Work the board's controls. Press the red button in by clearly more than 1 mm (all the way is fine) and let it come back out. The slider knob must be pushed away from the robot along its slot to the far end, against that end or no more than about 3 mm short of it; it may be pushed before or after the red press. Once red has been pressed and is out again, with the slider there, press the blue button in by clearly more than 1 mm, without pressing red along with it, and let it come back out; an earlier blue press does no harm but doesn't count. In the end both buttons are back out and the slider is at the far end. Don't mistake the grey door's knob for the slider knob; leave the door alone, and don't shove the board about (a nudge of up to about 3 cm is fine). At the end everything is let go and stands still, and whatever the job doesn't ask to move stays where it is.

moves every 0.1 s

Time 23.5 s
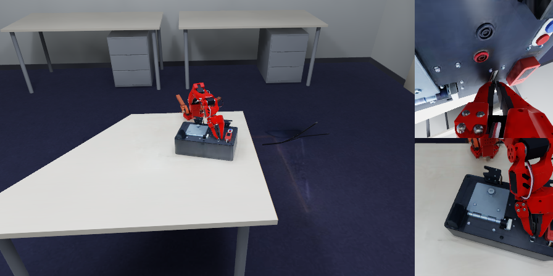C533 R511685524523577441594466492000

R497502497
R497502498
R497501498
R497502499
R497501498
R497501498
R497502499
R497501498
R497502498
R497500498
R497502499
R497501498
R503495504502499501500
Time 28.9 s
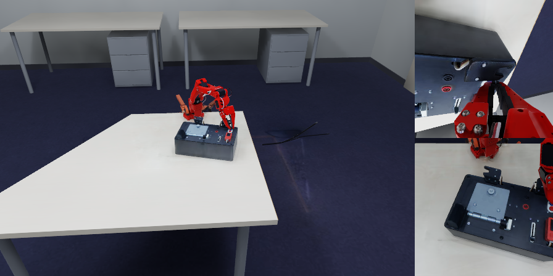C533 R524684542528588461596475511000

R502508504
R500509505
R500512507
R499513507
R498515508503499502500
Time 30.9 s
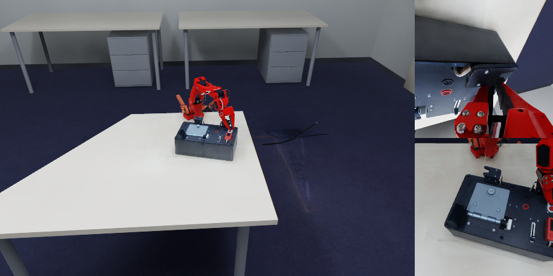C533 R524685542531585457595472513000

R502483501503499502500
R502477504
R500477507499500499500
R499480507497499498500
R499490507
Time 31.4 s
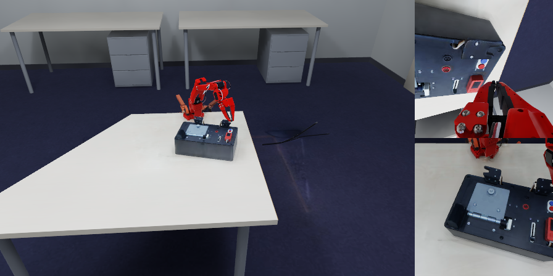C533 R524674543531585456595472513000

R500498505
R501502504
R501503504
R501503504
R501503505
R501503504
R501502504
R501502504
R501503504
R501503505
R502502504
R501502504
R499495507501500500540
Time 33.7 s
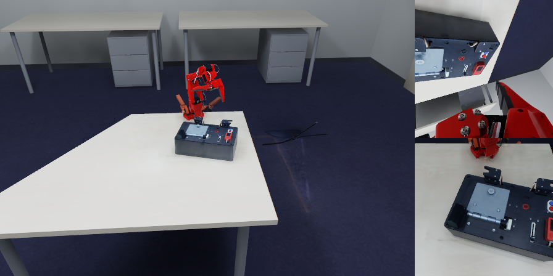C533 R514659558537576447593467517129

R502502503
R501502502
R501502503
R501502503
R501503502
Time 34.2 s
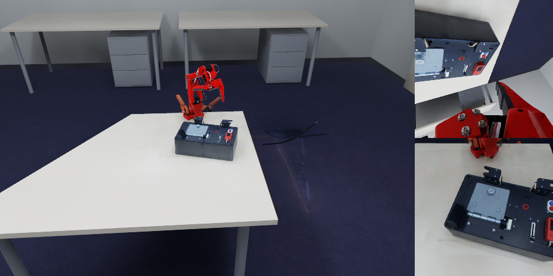C533 R514659558537576447593467517129

R501503503
R501503503
R501502502
R502502503
R501503503
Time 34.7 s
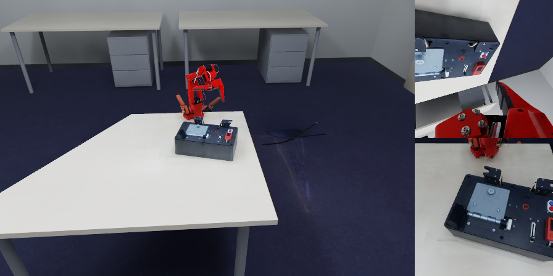C533 R514659558537576447593467517129

R501503503
R501503503
R502502503
R502502502
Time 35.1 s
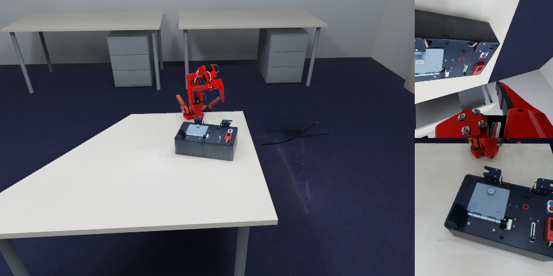C533 R514659558537576447593467517129

R501502503
R501503503
R502503503
R501502502
R501502502
R501503503
R501502502
done
